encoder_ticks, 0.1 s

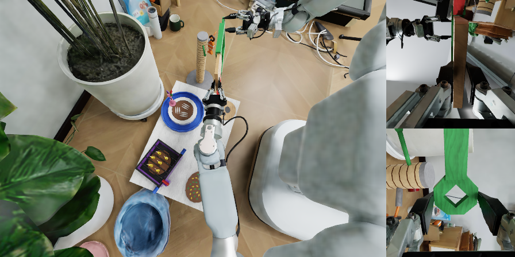R joints -68 -21 -27 103 2 15 55, 442 -507 485, 96 20 -20, 22 -6 97, 54. L joints 25 -54 32 -110 123 -14 -15, 388 -191 512, 19 -98 -8, 96 20 -20, 12. Camera 357 189 1068, 10 -27 -96, -94 -33 0
1277,1813,1746,3215,2072,2221,2675,54,2331,1437,2411,795,3444,1894,1873,12

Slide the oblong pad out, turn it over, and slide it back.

1277,1813,1746,3215,2072,2220,2675,13,2318,1382,2428,828,3457,1885,1893,0
